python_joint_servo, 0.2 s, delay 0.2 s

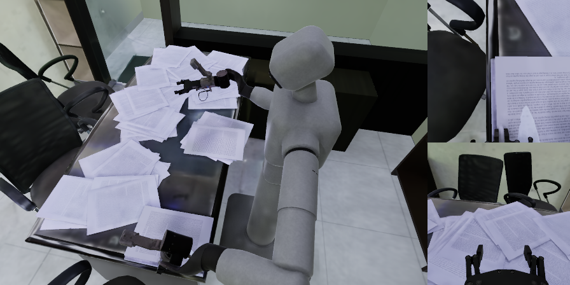R joints 1 26 19 -89 16 21 26, 559 -429 166, 96 11 -25, 12 -99 4, 71. L joints -44 84 72 -100 -105 40 19, 389 414 40, 34 -7 -94, 0 -100 7, 9. Camera 157 676 1005, 12 -66 -74, -98 -19 1
right.servo_j([0.024, 0.453, 0.333, -1.561, 0.278, 0.363, 0.457])
right.gripper.move(0.071)
left.servo_j([-0.760, 1.467, 1.249, -1.747, -1.830, 0.691, 0.334])
left.gripper.move(0.009)

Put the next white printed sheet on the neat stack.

left.servo_j([-0.758, 1.464, 1.252, -1.742, -1.825, 0.688, 0.328])
left.gripper.move(0.022)
